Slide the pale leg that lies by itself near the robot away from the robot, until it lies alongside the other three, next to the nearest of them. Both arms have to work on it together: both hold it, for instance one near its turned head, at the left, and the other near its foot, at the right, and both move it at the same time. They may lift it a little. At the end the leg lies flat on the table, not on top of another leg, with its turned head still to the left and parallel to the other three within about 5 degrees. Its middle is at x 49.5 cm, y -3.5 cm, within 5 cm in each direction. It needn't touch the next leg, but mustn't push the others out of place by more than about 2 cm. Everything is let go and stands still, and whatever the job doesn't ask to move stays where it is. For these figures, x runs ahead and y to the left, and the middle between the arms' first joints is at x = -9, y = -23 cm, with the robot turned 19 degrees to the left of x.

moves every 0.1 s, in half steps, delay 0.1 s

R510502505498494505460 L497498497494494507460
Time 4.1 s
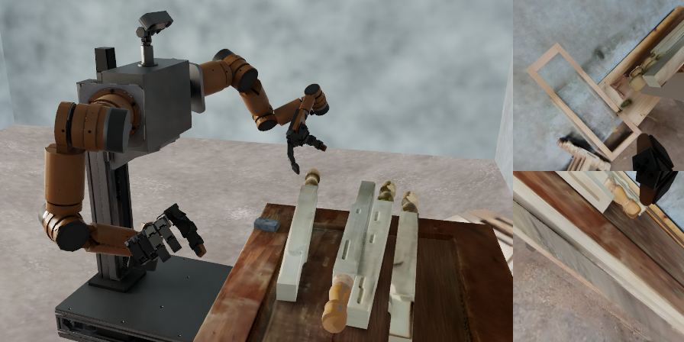C520 R449672569575559471535501594150e362666598 L565675811587537468465500406151e509658876

R521504509497486510460 L495496493488486513460
R536508516497480514489 L491496486480478520489e467510510
R546510521494476517491e489492481 L487496483474474527490e457512516
R563512530493468522500e494492472 L480502482471470532500
R572516533492466524500 L479502474468464535500
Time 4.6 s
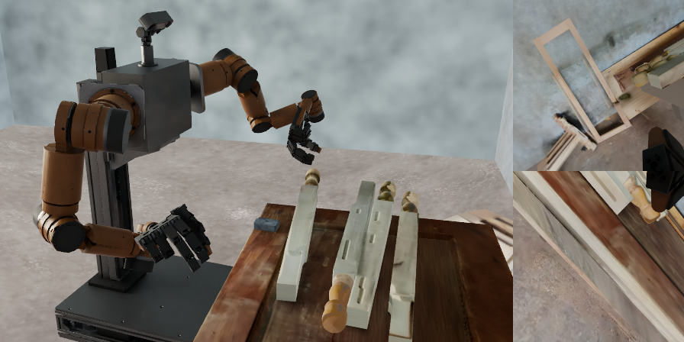C520 R459674573571568482517508598101e361665593 L563674807584549477485479403101e501662875

R587516538491462527500 L475504469464460539500
R597518543492460529500 L473506467460458541500e400534463
R598516544491460527500 L472510466460458541500e390528458
R603518547492458529500 L468518467460458543500
R597518543492458529500 L473518467459456543500
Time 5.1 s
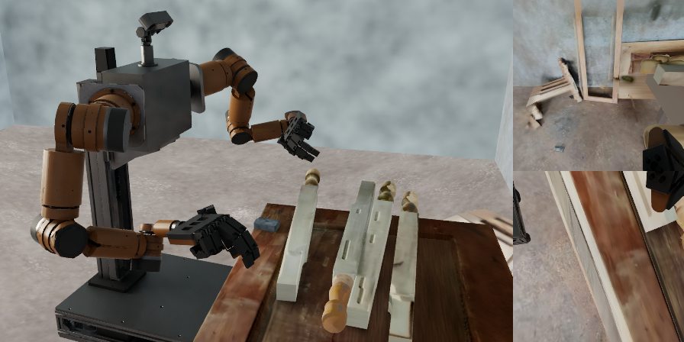C520 R484680585552585500476515596101e367662580 L556676799568572485536450421102e476671862

R590516541491460527500 L475520467459456543500
R577514533492462524500 L477520472462460542500e396488428
R566512527494464524500 L481520477465464539500e406478443
R552512519493470522500 L483522483471468532500
R538508511494474517500 L487518488475470529500
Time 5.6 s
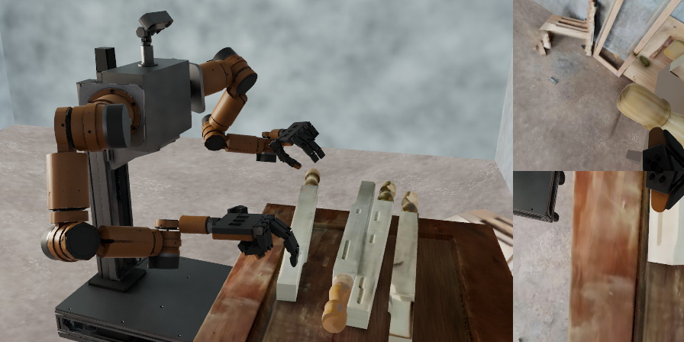C520 R505686595526596508440510579101e379657566 L550682791543588478579452462101e449670842

R525506510495478515500 L493514492479478523500e443476507
R516502503495486510500 L490512491483486517500
R509500501498492505500 L494508496493492509500
Le493496511
Le498498511
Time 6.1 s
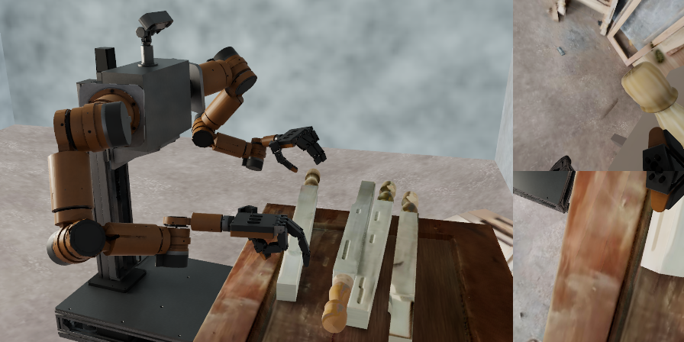C520 R510687597515599507428506569101e385653560 L549685789533590471590461482101e438665839

hold
hold
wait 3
R504518500 L506518493
R507534502 L513536489
R508550504 L519552482e526510518
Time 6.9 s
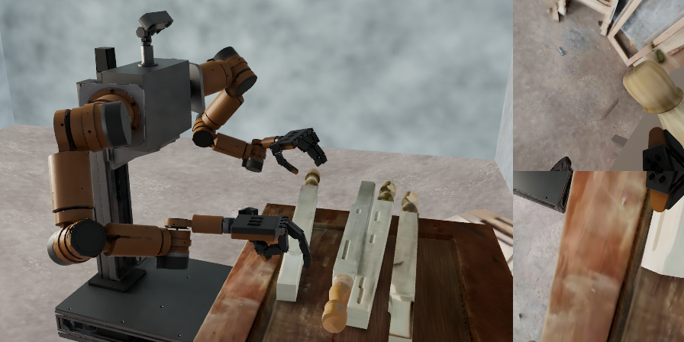C520 R511688596516598508428506569101e385653560 L549686789533590471590461482101e438666840

R510560505 L521564477e533512524
R516552503 L521552477
R520542501 L523538483
R513526501 L519524489
R509514501 L512514491e515504518
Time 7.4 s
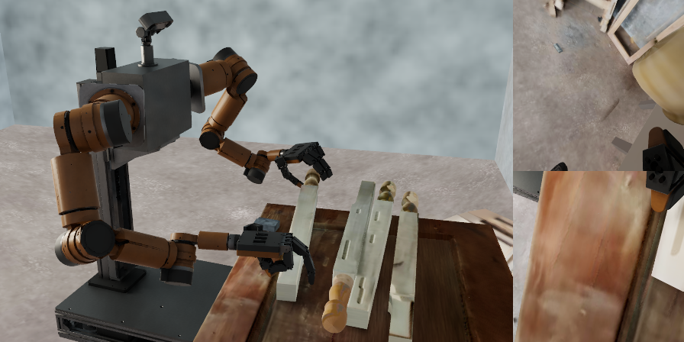C520 R514702597515598508428506569101e390655563 L555700784533590471590461482101e447669842

R504508500 L505506496e508502521
hold
hold
hold
R504500499500500500460 L502500499500500500460
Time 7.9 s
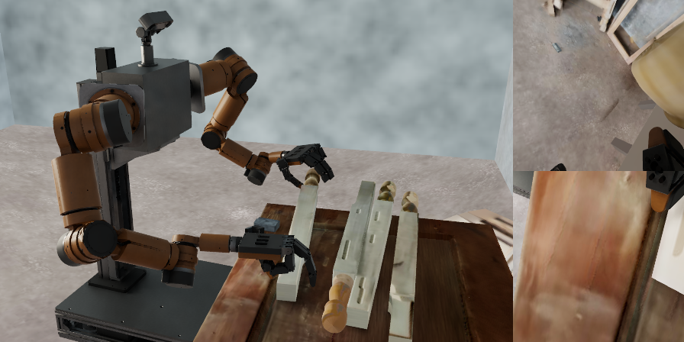C520 R515704597515599508428506569101e391656564 L556702783533590471590461482101e449669844

R507500497500500500460 L506498498500500500460
R508498499500500500483 L506498500500500500479
R506498500500500500486 L506498500500500500478
R507492495500500500494 L512492493
R507486489 L517484487e515504511
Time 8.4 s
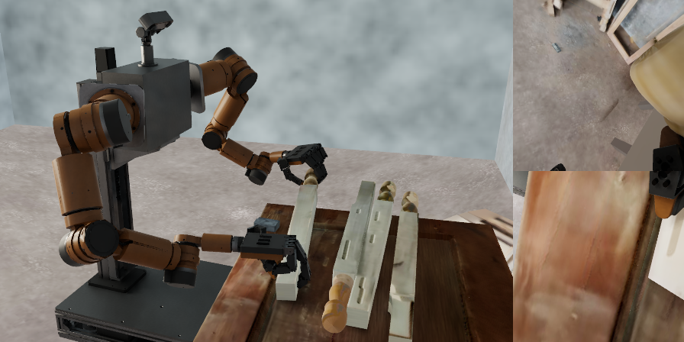C520 R517703597515599508428506569044e392656564 L558701783533590471590461482036e450670844

R510488481500504500500 L532486477500504500500e534508511
R516494475500506500500 L544494469500506500500
R520496473501506497500 L558496461499506498500
R522496468499508498500 L565496456499508498500
R521500466500508500500 L566496454499508498500
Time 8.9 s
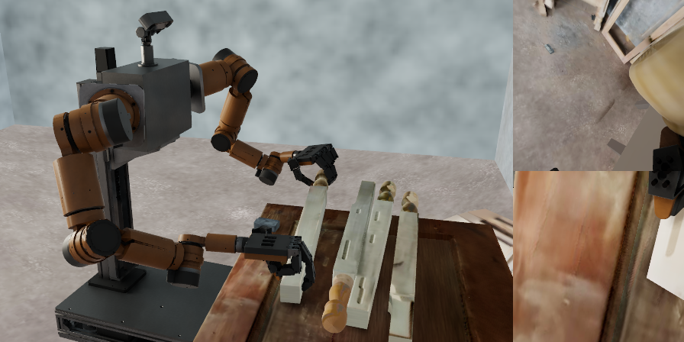C520 R520702592516598508430506572047e393655563 L567700777532590470590461479039e460672844

R522502468500506500500 L564498455500506500500
R519502471500506500500 L558502461500506500500
R519502476 L551502464
R513504482500504500500 L537502473500504500500e546494468
R508504486 L523502483e533496473
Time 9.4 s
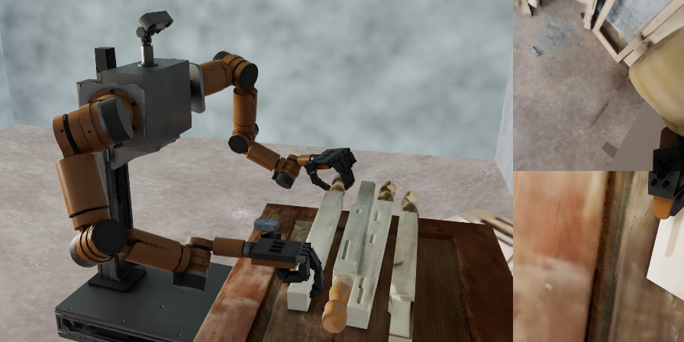C520 R526702583516598507435506576047e397655564 L584701765530590468588461473039e481673838

R505504496 L514500492
L503498497
hold
hold
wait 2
R498498501500500500532 L496502501500500500538
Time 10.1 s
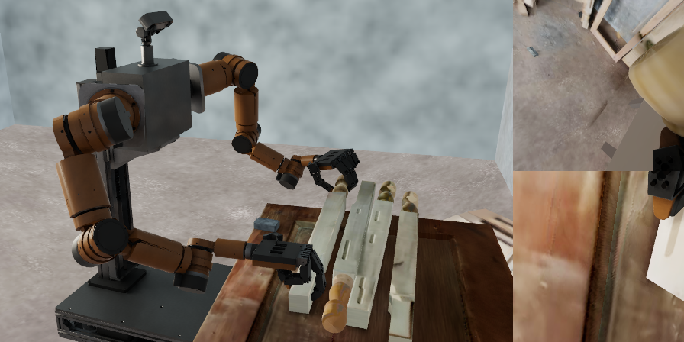C520 R527703582516598506436506576047e398655564 L587701763529590468588461472039e484672835

R494500502500500500532 L493504503500500500538
R494490500500500500509 L489492504500500500511
R496476500 L487480505
R497452499 L482458509
R499430496 L474438512
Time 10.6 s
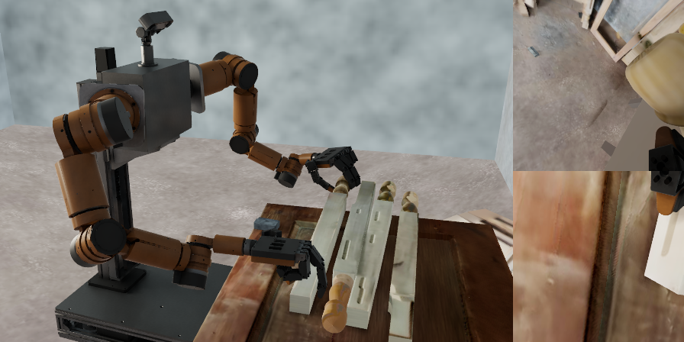C520 R526700583516598506436506576076e397655564 L584699764529590468588461472076e481673836

R488418492 L472428523
R478414487 L471420532
R461428482 L474432540
R449442479 L478446544
R455466483 L486466537
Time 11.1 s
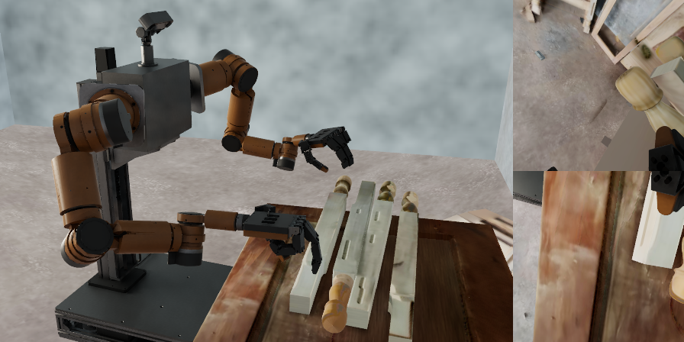C520 R520678579517598506436506576076e390651557 L577678771529590467588461472076e472673846

R466482489 L491480527e489500511
R483492494 L494490513e492500496
R497498497 L500500504
hold
hold
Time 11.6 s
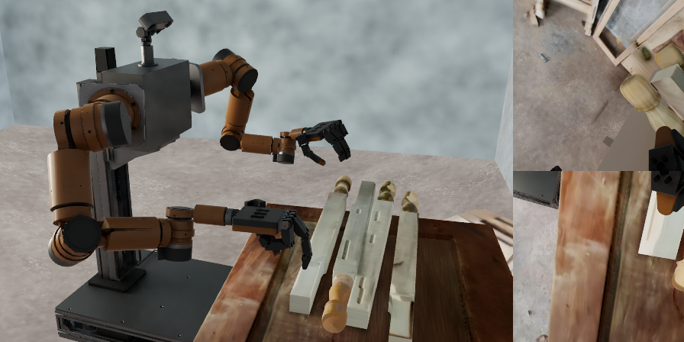C520 R514674577517598506436506576076e385648554 L575674776529590468588461472076e469673850

hold
hold
hold
hold
hold
